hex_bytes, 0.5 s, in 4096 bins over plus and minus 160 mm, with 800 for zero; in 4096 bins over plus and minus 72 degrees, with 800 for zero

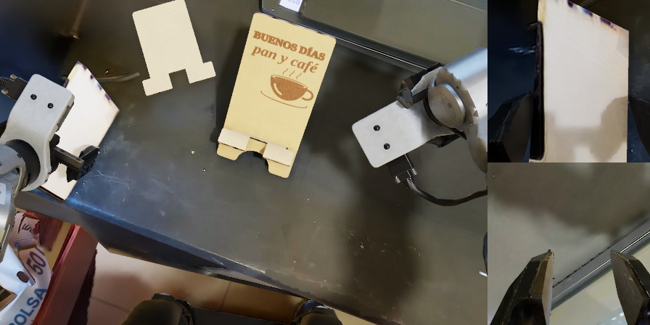R 187 796 175, -4 99 10, -48 -11 87, 42. L -207 867 163, 25 86 44, 89 -2 -46, 72. Camera 881, 0 99 15, 100 0 0

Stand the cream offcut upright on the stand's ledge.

7F88048017FD7FC80074E89D7C66788637ED89C9C1
